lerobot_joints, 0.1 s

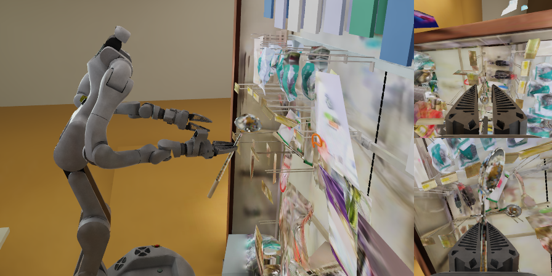R joints -81 -25 -25 -121 21 11 -26, 517 -112 125, 99 11 -8, 8 -96 -25, 15. L joints 104 21 4 -144 -99 -6 12, 445 149 150, 94 -23 -24, 24 -5 97, 42. Base. Camera 44 -1823 816, 18 92 -34, 98 -20 0
{"right_j1.pos": -81.1, "right_j2.pos": -24.8, "right_j3.pos": -25.4, "right_j4.pos": -120.7, "right_j5.pos": 21.1, "right_j6.pos": 10.6, "right_j7.pos": -25.7, "right_grip.pos": 12, "left_j1.pos": 103.7, "left_j2.pos": 21.1, "left_j3.pos": 4.4, "left_j4.pos": -143.9, "left_j5.pos": -99.2, "left_j6.pos": -5.6, "left_j7.pos": 11.7, "left_grip.pos": 35, "forward.pos": 0.0, "left.pos": 0.0, "turn_left.pos": 0.0}

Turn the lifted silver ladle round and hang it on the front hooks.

{"right_j1.pos": -79.3, "right_j2.pos": -30.4, "right_j3.pos": -27.3, "right_j4.pos": -122.7, "right_j5.pos": 7.2, "right_j6.pos": 1.0, "right_j7.pos": -29.2, "right_grip.pos": 0, "left_j1.pos": 104.8, "left_j2.pos": 22.9, "left_j3.pos": 1.4, "left_j4.pos": -143.2, "left_j5.pos": -101.4, "left_j6.pos": -4.1, "left_j7.pos": 10.1, "left_grip.pos": 37, "forward.pos": 0.0, "left.pos": 0.0, "turn_left.pos": 0.0}
